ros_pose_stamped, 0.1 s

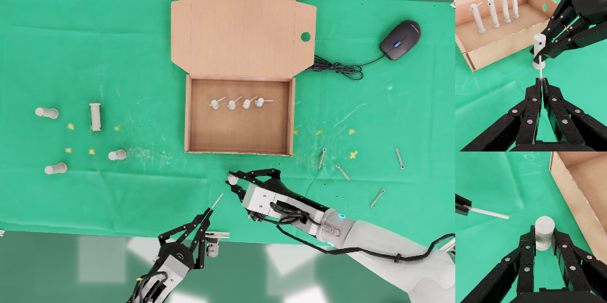R 358 -1 29, 25 69 -68, 94 -34 0, 19. L 283 53 60, 72 -52 -45, -59 -81 -1, 3. Camera 455 -1 871, -4 1 -100, 1 -100 -1
right_pose: {position: {x: 0.3584, y: -0.0012, z: 0.0295}, orientation: {x: -0.749, y: -0.527, z: -0.330, w: 0.230}}
right_gripper: {position: 0.0187}
left_pose: {position: {x: 0.2829, y: 0.0534, z: 0.0602}, orientation: {x: 0.808, y: -0.266, z: 0.500, w: 0.159}}
left_gripper: {position: 0.0032}

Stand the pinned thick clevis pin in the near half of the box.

right_pose: {position: {x: 0.3581, y: -0.0023, z: 0.0275}, orientation: {x: -0.749, y: -0.529, z: -0.327, w: 0.228}}
right_gripper: {position: 0.0000}
left_pose: {position: {x: 0.2962, y: 0.0413, z: 0.0618}, orientation: {x: 0.813, y: -0.254, z: 0.501, w: 0.157}}
left_gripper: {position: 0.0000}
